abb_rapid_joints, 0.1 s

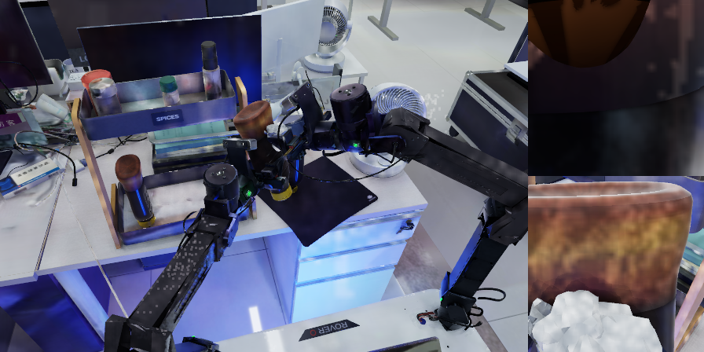R joints 55 91 109 -37 11 4, 298 61 409, 68 64 -35, 68 -73 0, 44. L joints -30 62 49 14 15 -19, 313 75 328, 71 -71 -1, -66 -66 35, 56. Camera -286 236 867, 71 -17 -69, -24 -97 0
T_ROB_R: MoveAbsJ [54.6,91.0,108.5,-37.4,11.2,4.1], vmax, fine, tool0;
T_ROB_R: g_MoveTo 44.3;
T_ROB_L: MoveAbsJ [-29.6,62.1,48.8,14.4,15.5,-18.8], vmax, fine, tool0;
T_ROB_L: g_MoveTo 56.3;

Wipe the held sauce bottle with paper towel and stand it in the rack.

T_ROB_R: MoveAbsJ [54.3,91.1,108.3,-36.5,10.9,3.5], vmax, fine, tool0;
T_ROB_R: g_MoveTo 0.0;
T_ROB_L: MoveAbsJ [-29.5,62.3,48.7,14.7,16.9,-18.9], vmax, fine, tool0;
T_ROB_L: g_MoveTo 15.7;
